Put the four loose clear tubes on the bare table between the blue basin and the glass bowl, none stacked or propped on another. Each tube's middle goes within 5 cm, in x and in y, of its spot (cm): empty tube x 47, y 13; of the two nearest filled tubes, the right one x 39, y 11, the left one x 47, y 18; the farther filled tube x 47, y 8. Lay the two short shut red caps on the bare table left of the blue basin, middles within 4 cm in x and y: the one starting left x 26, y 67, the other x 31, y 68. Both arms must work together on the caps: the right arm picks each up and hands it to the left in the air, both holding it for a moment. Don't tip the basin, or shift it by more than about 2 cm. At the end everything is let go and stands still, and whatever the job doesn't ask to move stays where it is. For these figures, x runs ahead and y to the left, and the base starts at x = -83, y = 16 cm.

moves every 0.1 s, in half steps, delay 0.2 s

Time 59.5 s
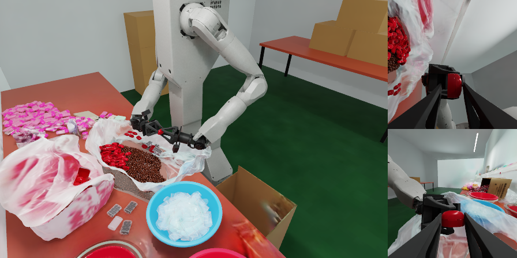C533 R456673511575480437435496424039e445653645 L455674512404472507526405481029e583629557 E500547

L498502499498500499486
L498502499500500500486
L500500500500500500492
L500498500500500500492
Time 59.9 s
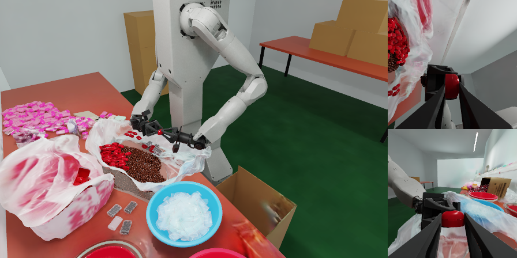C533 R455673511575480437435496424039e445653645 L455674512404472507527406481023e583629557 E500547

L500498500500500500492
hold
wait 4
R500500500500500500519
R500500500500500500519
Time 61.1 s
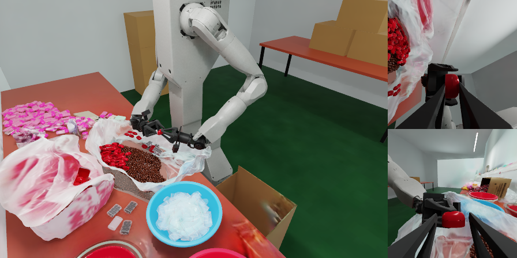C533 R455673511575480437435497424056e445653645 L455674512404472507526405481023e583629557 E500547

hold
R491502506 L514502500
R485504512 L530502498
R477508521 L557506494
R468510527 L577512493e544458476
R458514535 L599518477493496481490e568434477
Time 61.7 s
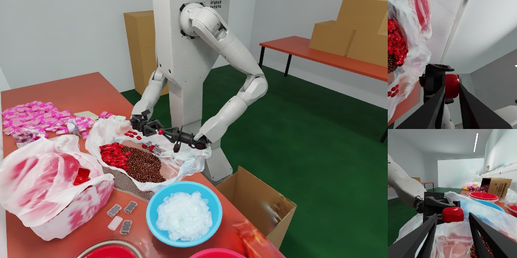C533 R454673513575479437435497424056e445653647 L459673511405470506529406481023e586626556 E500547

R455516542 L610520460486494462490
R450522551507502507500 L619518439484490451490
R445524557515502514500 L622516432482488447490e570412517
R444526564521500523500 L621518414480486444490e554428531
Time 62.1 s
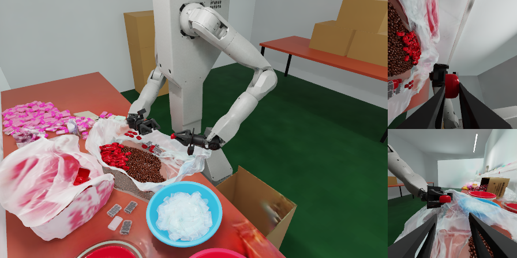C533 R444677521575483436435497424056e440652654 L480677501400493503507401490023e598614556 E500547

R444528566525500528500 L616516407481484445490e523468570
R447528570526502529500 L602514414484486449490
R447526570526502529500 L590516413485484450490
R450528572526502529500 L588514407483484450490
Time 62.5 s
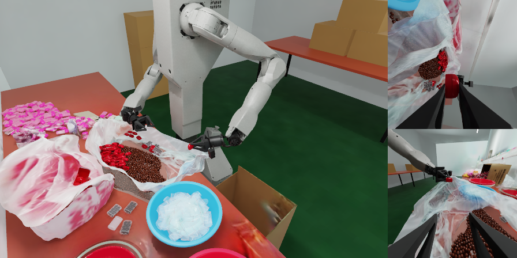C533 R434682533575508435435498424056e432650666 L502681481405531491468405503023e604606561 E500547

R451528571526502529500 L585510400481488452490
R451526571526500529500 L584510402481488452490e487518498
R449526570526500529500 L584510402483488450490e482526495
R448526569526502529500 L579508399480486454490
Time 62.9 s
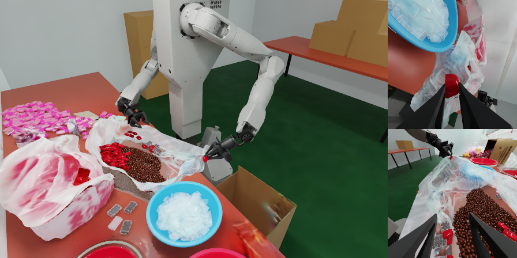C533 R426687545572532438435499424056e425645678 L519684463421558479439421510023e603608565 E500547

R449524570526502529500 L577510402482488455490
R449528570526500529500 L581510395481488452490e479528462
R450532568526500529500 L585504389481488449490e471536460
R455542561526502529500 L574506391480486454490
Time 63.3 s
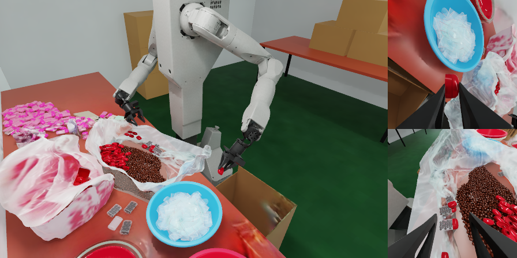C533 R415693560561559447434500425056e418639689 L540686440453579461412453511023e600612559 E500547

R458546553525502531500 L572516399482488455490
R464560543526500529500 L576530392480488451490
R471568536525500528500 L573544393481488449490e458536429
R478568519519502522500 L546570405488494468490e446544429
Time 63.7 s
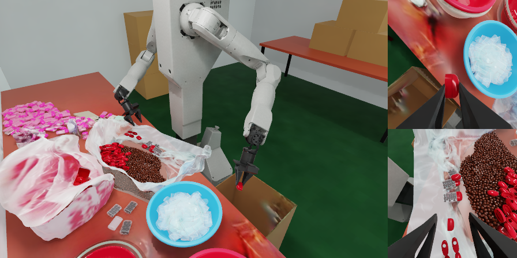C533 R409703571548577458434500425056e415636693 L555690423482584448402483507023e595617551 E500547

R484570513517502518500 L530588414493496486490
R491562503509502511500 L519600436499498494490
R498552496 L512590446
R498544496 L500584460
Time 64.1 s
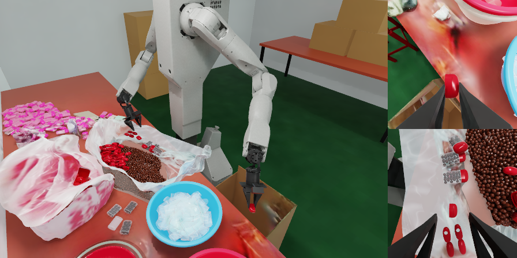C533 R406716574537587468434500425056e414636692 L562708408496583444400498504023e587623538 E500547

R497538498 L492580468
R498526499 L489568476e447530465
R499516497 L488558478e449528469
R498508496 L488546482
